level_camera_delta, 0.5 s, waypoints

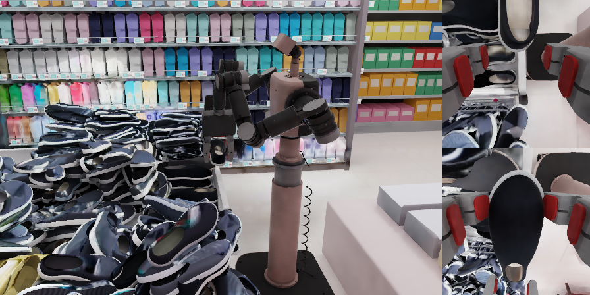R -28 692 1912, -6 98 -18, 99 8 8, 64. L -13 671 1690, -2 93 36, 100 0 5, 95. Camera 1015, 0 34 94, 100 0 0

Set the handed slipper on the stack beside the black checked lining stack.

R486510511500520498452 L498512490498485495501
